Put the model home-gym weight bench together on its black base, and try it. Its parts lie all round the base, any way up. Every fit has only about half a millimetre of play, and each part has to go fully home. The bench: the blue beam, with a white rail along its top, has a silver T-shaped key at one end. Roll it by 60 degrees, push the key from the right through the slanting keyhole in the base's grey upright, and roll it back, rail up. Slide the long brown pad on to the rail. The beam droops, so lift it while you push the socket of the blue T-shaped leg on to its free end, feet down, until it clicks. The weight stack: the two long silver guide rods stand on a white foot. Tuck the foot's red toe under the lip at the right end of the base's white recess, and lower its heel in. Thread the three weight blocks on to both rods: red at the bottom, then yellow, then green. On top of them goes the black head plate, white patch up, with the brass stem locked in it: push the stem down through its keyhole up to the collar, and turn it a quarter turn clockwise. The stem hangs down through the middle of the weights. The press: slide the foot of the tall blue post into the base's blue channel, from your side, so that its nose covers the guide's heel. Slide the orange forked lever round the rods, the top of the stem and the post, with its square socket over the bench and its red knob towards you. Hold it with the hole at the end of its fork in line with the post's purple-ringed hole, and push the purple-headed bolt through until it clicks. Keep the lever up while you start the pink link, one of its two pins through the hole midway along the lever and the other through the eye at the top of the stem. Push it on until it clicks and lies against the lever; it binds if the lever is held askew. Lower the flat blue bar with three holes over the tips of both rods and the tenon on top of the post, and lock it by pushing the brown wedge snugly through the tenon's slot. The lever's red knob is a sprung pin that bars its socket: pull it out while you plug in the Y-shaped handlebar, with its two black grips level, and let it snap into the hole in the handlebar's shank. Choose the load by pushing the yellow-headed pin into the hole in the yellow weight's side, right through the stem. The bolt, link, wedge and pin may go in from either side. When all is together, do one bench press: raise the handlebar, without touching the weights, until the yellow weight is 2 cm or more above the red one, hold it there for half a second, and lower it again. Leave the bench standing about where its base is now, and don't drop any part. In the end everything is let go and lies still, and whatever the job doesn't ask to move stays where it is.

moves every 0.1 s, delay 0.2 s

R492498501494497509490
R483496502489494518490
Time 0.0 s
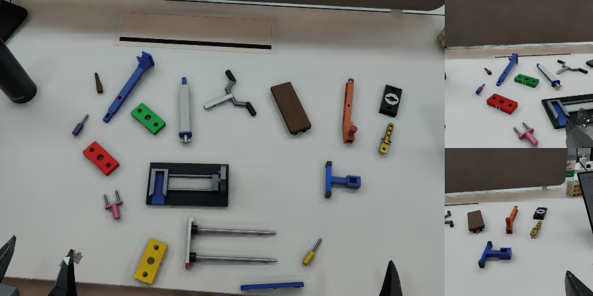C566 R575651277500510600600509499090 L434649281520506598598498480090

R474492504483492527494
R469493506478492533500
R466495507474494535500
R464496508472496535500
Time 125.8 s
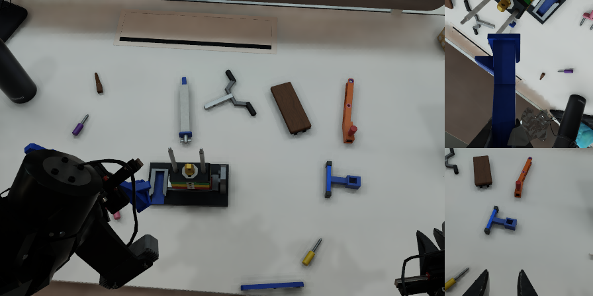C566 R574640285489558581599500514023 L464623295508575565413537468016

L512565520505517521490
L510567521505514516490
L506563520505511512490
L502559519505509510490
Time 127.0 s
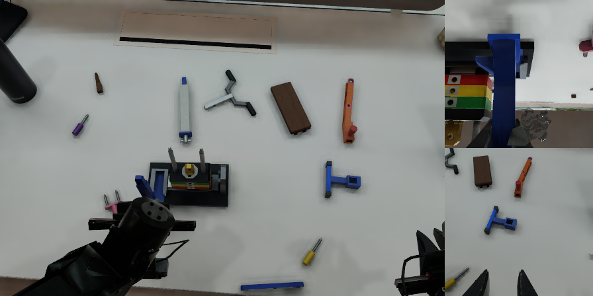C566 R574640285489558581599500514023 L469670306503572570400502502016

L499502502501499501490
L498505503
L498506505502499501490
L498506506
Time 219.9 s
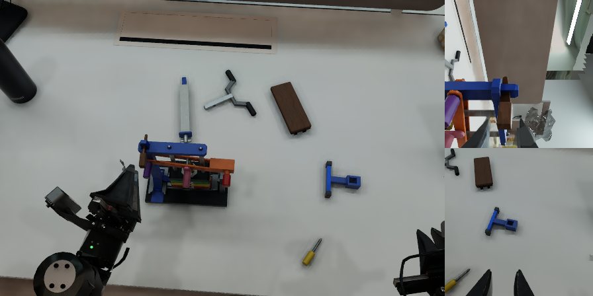C566 R573640285489557581599500514019 L466645310529500596499400500022

L499502500
hold
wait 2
L510500495499501508500
L521498490499504515500
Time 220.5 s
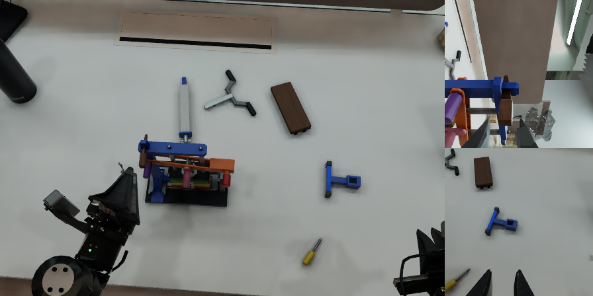C566 R573640285489557581599500514019 L465645310528500596499400500022

L539505489501508526510
L551514491501509535509
L559522490503511540505
L560524488505512541500
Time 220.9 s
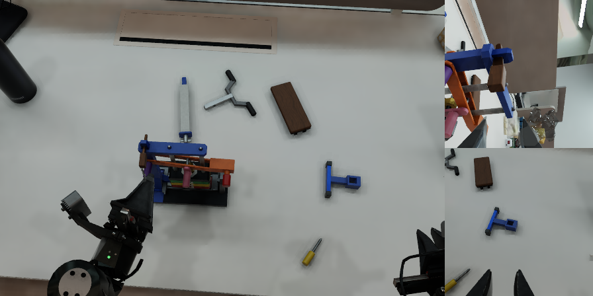C566 R573640285489557581599500514019 L480646305537508593526403498030

L560528483507514541500
L560528480509515540500
L558530476510515539500
L556530473512515538500
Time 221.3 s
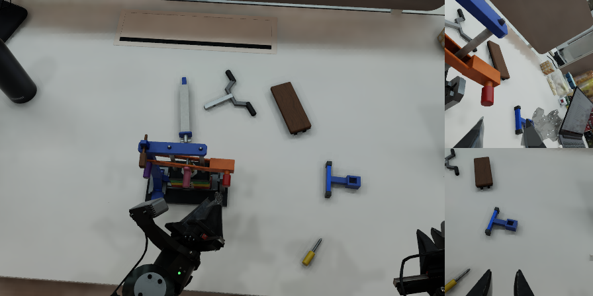C566 R573640285489557581599500514019 L504656298548521585566428480031

L552533470513516537500
L549535468513516536500
L544536470513515532500
L539536472513514528500
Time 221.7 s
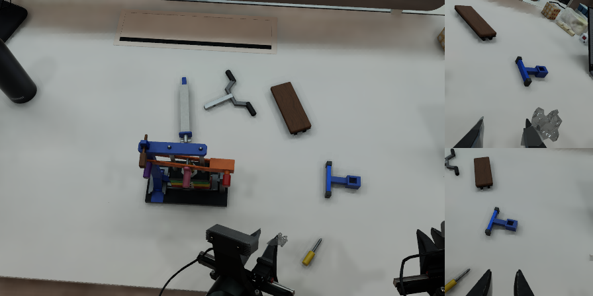C566 R573640285489557581599500514019 L525668286554531578583468455031

L526532483510509520500
L516526492507505513500
L507513500504502505500
L502502502
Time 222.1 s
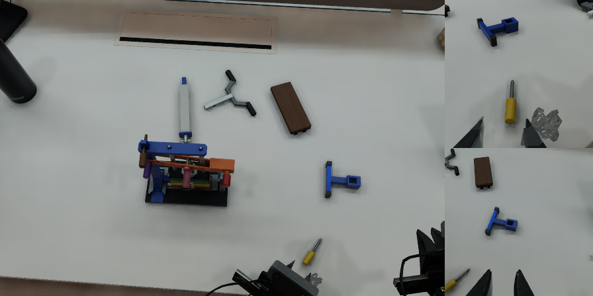C566 R573640285489557581599500514019 L537682277557537574580498440031

L501497502
L500498502
L500498502
L500499501
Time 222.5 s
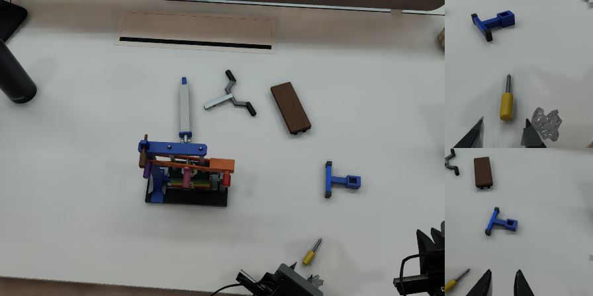C566 R573640285489557581599500514019 L538683278557536574579500439031

hold
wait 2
L503505506
L506510511
L506511510
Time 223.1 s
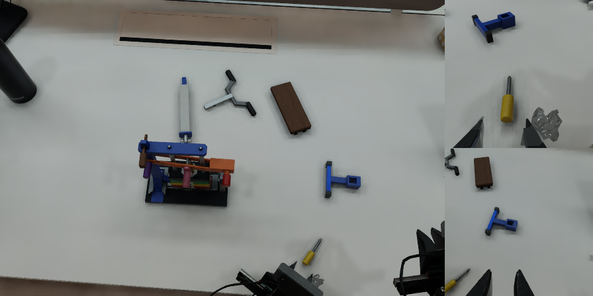C566 R573640285489557581599500514019 L538683278557535574580499439031

L506509508
L506507506
L505507506
L504506505
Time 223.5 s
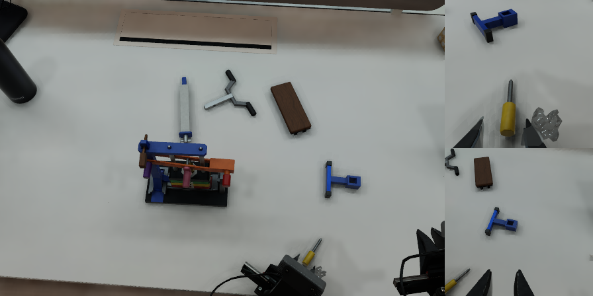C566 R573640285489557581599500514019 L540686282556535575580500440031

L505504505
L505503505
L504504505499500501500
L503505504
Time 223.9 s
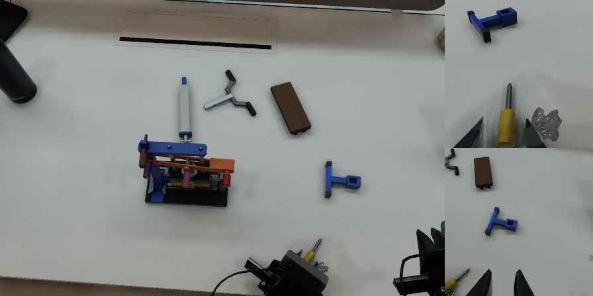C566 R573640285489557581599500514019 L542688285556535575580499440031

L501504501
L500504500
L500503499
L500503499
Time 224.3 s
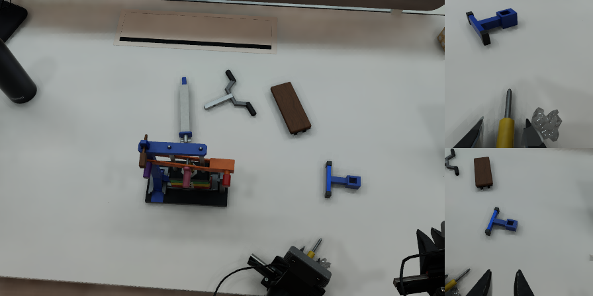C566 R573640285489557581599500514019 L543688286556536575580500440031

L500503499
L499503499
L500502499
hold
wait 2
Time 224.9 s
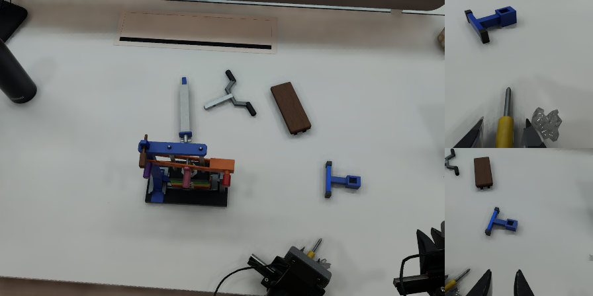C566 R573640285489557581599500514019 L543689285556536575580500440031

L500500500500500500469
L500501500500500500469
L500500500500500500483
L500500500500500500490
